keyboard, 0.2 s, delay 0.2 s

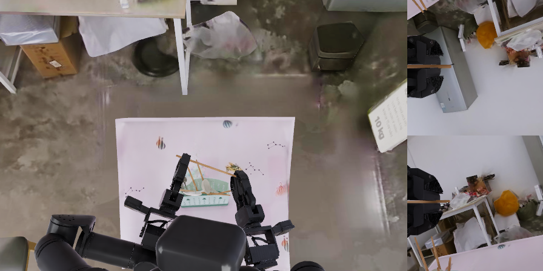R 94 1033 367, -21 10 97, -34 93 -17, 4. L -70 983 406, 28 -6 96, 25 -96 -13, 5. Camera 1359, -1 90 44, 100 1 0

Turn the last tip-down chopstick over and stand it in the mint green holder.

R> x4 L> z17
